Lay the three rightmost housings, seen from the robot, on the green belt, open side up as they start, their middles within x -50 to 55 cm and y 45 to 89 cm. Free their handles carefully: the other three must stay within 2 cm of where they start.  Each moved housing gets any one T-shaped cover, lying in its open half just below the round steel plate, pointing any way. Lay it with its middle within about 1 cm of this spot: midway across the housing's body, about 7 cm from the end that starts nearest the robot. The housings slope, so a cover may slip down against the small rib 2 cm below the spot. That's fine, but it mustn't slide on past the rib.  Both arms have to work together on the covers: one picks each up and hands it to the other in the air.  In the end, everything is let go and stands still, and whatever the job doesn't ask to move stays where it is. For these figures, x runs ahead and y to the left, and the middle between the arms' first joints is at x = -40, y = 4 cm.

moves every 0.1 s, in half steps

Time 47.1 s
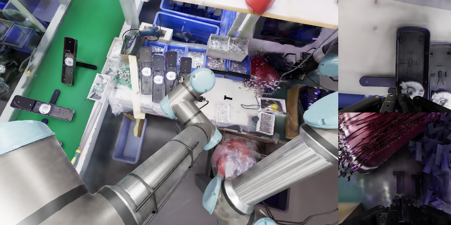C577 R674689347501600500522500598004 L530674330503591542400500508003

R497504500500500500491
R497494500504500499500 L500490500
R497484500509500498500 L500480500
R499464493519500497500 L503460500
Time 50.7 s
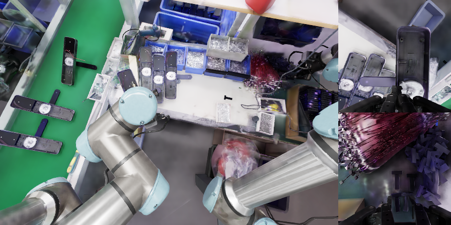C577 R674680347503599512522488597033 L474645298485591539407501463003

L299504387498456501497
L300504384498456501497
L301506383498458501497
L301508383498458501497
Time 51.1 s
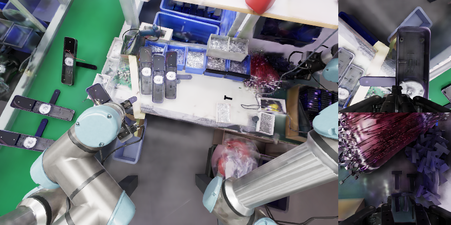C577 R674680347503599512522488597033 L450645285478591535416501447003

L303508382498460501497
L303510382498460501497
L304510380500460500497
L304510380500460500497
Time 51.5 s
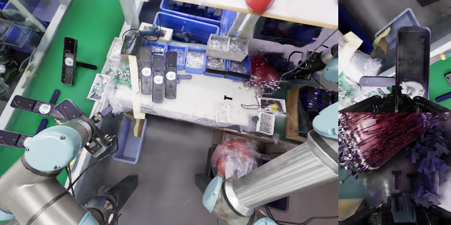C577 R674680347503599512522488597033 L426645271472591531426500433003

L306510379500460500497
L306510379498460501497
L307510378498460501497
L306508376498460501497
